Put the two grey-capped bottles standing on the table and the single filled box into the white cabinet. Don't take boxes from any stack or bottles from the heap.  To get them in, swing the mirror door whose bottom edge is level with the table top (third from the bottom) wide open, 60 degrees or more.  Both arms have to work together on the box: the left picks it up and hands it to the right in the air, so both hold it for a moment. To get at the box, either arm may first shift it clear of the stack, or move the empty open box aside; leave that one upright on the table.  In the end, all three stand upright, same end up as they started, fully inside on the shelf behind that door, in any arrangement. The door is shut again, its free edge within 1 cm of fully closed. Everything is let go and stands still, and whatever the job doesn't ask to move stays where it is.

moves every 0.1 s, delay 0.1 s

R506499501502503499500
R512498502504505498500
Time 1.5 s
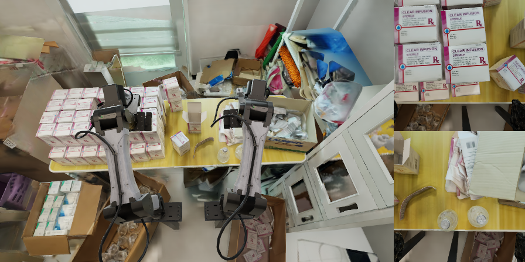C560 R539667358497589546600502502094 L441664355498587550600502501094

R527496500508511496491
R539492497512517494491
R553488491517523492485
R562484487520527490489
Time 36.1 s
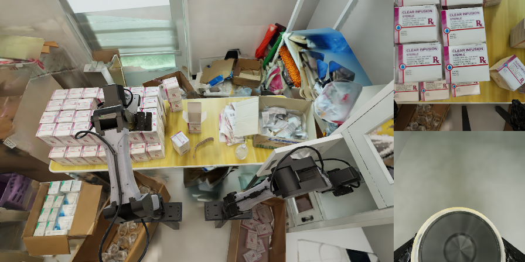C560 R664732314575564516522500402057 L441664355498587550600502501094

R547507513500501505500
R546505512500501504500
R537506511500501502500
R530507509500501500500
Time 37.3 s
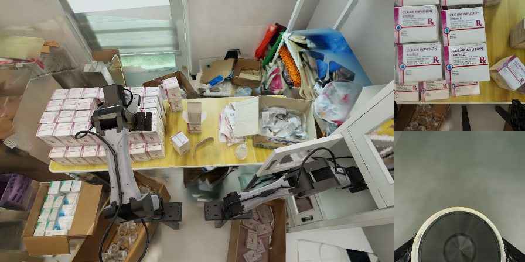C560 R685739318573566516522500402057 L441664355498587550600502501094

R503507504
R503507504
R503507504
R503507504
R503507504
R502507504
R501506504
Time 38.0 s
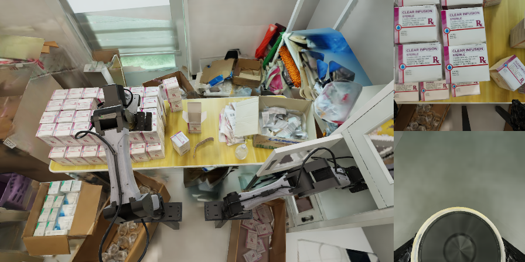C560 R686739318575565516522500402057 L441664355498587550600502501094

R499506503
R499506502
R498506501
R498506501
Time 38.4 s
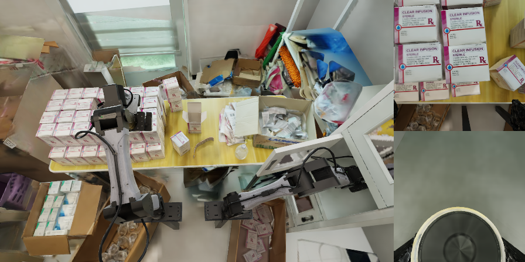C560 R686739319575564516521500402057 L441664355498587550600502501094

R498506501
R498506501500500503500
R498506501500500503500
R498506501
R497506501500500503500
R497506501500500503500
R497506501500500503500
R497506501500500503500
R497506501500500503500
R497506501500500503500
R496506501500500503520
R496506500500500503520
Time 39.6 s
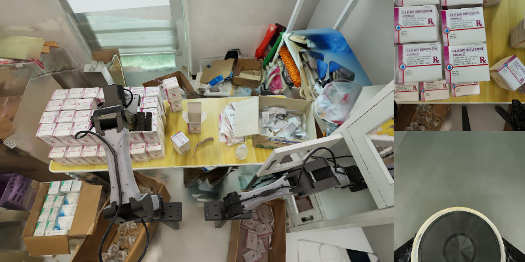C560 R687740319576564516521500402060 L441664355498587550600502501094

R496505500500500503513
R498499499
R499496499
R500495499
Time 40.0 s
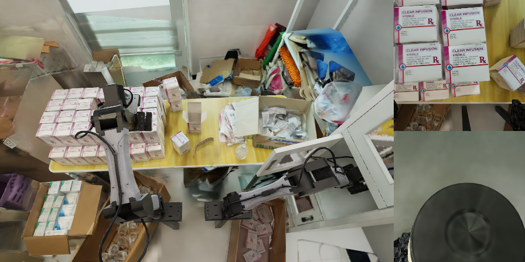C560 R686742319574566516521500402076 L441664355498587550600502501094

R496490498500500498500
R492486498500499497500
R475481494500499496500
R462469492501499494500
R448455490501500494500
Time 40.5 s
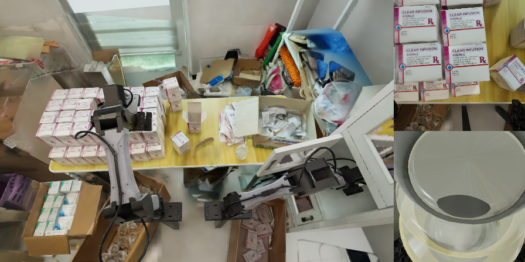C560 R680746318572568515520500402076 L441664355498587550600502501094

R442450489501499493500
R437446488501499492500
R434445488502499491500
R429449487501499492500
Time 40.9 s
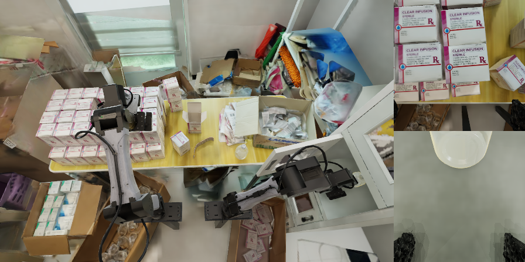C560 R656742313568572514520500402076 L441664355498587550600502501094

R425454487501499494500
R426452487501500497500
R427448487501500499500
R434439488
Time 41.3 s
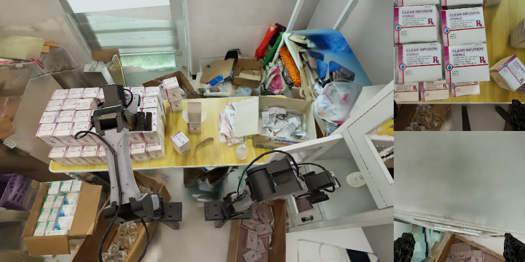C560 R631731308569571515520500402076 L441664355498587550600502501094

R436438487
R439439487500500502500
R438442487499500503500
R441438491499498502500
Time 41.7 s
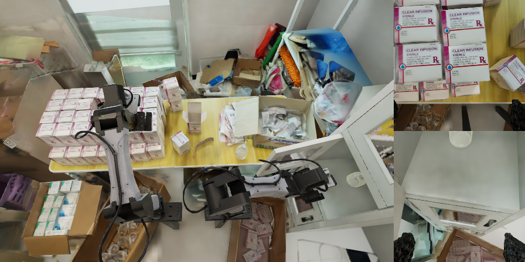C560 R615708305573567516520501402076 L441664355498587550600502501094

R443432495499496500500
R443432504499492501500
R442434513499487502500
R442439526498481502500
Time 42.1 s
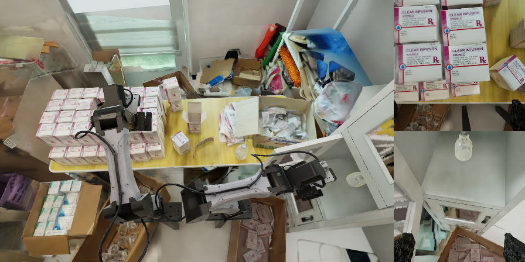C560 R602683304575563519523502403076 L441664355498587550600502501094

R443443534498477502500
R440453542499471500500
R440461545499469499500
R441477546500467499509
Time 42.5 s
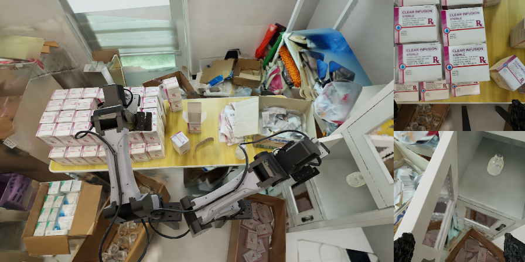C560 R587662318569561538547501412076 L441664355498587550600502501094

R442485546500467498510
R445493543502469496512
R446495543504470495507
R450506539506475494506
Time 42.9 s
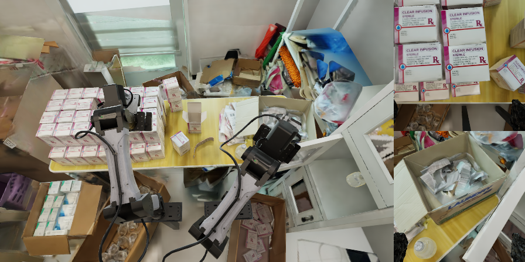C560 R568658336548561563579501439089 L441664355498587550600502501094

R454518539508480495500
R465537531510488495500
R476544523513495495500
R495551515514503496500
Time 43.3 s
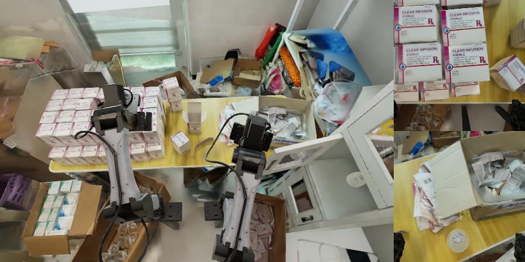C560 R549673349527563573594500465093 L441664355498587550600502501094

R507551514515506496500
R514547512514508496500
R515543511513507496500
R514531509512506497500
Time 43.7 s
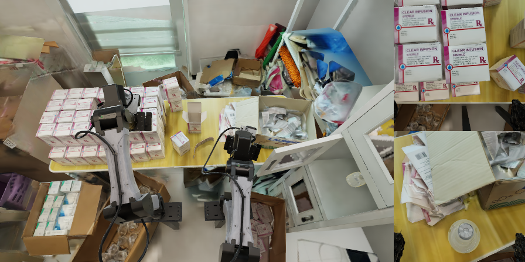C560 R548700351529564571593499463093 L441664355498587550600502501094

R513524507511506497500
R511514505509505497500
R510511501506504498500
R509501501506504498500
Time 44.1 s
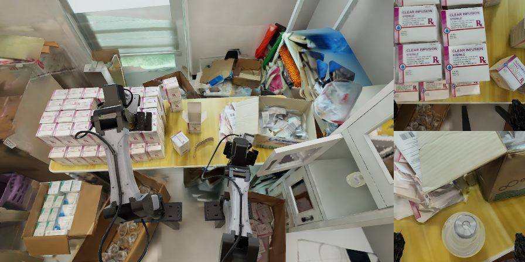C560 R549713351531564570592500460093 L441664355498587550600502501094

R508495501506503497500
R506492502507503497500
R506493500506502497500
R506494499505502498500
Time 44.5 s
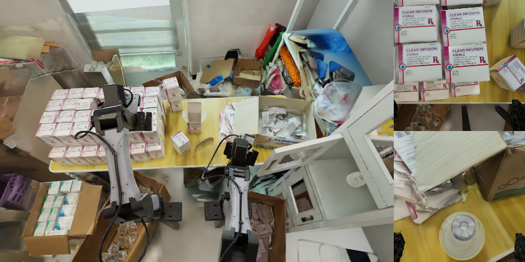C560 R550714352532564570591500459093 L441664355498587550600502501094

R506494499505502498500
R505494499505502498500
R505494499505502498500
R505494499505502498500
R505494499505502498500
R505494499505502498500
R505494499505502498500
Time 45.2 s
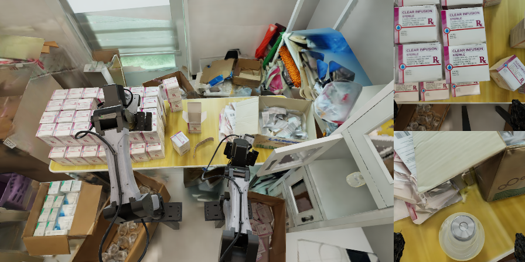C560 R550714352532563571591500459093 L441664355498587550600502501094

R504494500504502498500
R503496500
R502498500
hold
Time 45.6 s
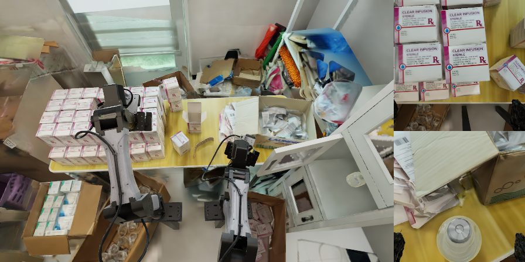C560 R551713352533560572591500458093 L441664355498587550600502501094

hold
R502498507504500498500
R504497513508499498500
R505510517508499498500
R505521518508499498500
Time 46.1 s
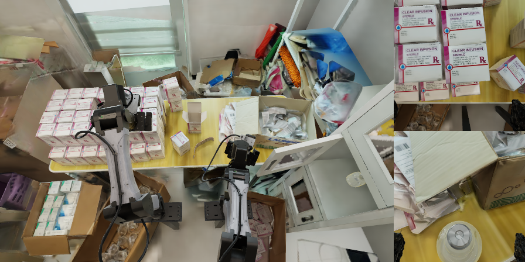C560 R552713353535557575590501457093 L441664355498587550600502501094

R503528515504498499500
R502524512503498499500
R502511513505497499494
R501507514506497499494
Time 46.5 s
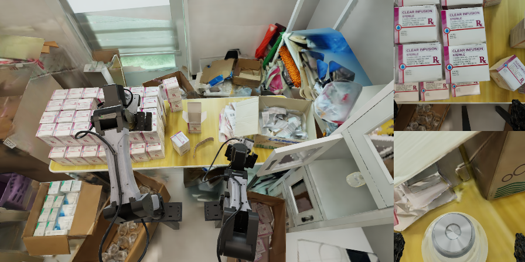C560 R553726354536559572590500456092 L441664355498587550600502501094

R500509511504497499494
R498512510503496500500
R497513506501496500500
R496513503499497501500
